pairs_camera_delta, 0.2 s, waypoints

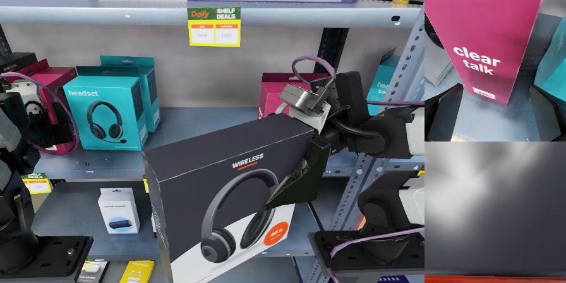R 72 70 386, -87 32 -37, -48 -47 74, 62. L -433 -29 651, -33 -39 86, 94 -18 28, 87. Camera 424, 1 -84 -55

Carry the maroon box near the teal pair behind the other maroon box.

R: position x=+0 y=+0 z=+0 rotation rx=+0.1 ry=+0.0 rz=+0.0 grip=-42 | L: position x=-3 y=+2 z=-1 rotation rx=+0.7 ry=-0.4 rz=+0.7 grip=+1
